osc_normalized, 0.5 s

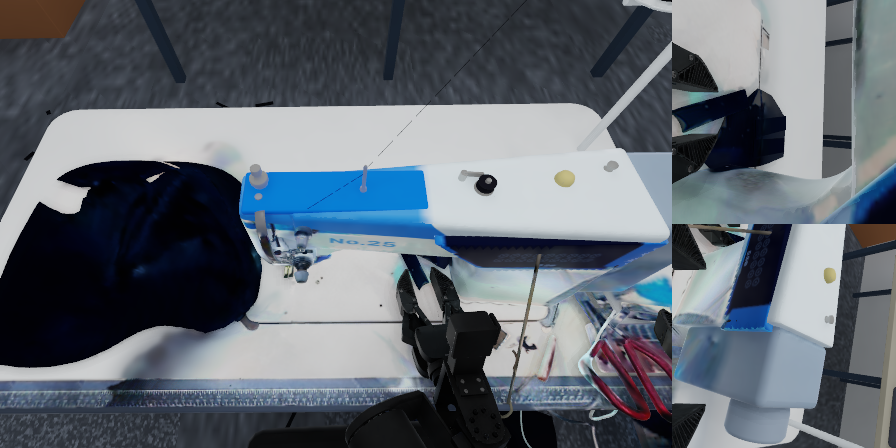R 269 -337 203, 79 20 -58, 27 -96 3, 108. L 352 -94 19, 92 6 -38, 6 -100 0, 40. Camera 157 39 571, 47 1 -88, -1 -100 -1

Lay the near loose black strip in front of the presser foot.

[0.000, 0.000, 0.000, 0.000, 0.000, 0.000, -1.00, -0.001, -0.005, -0.049, 0.002, -0.002, 0.007, 0.76]
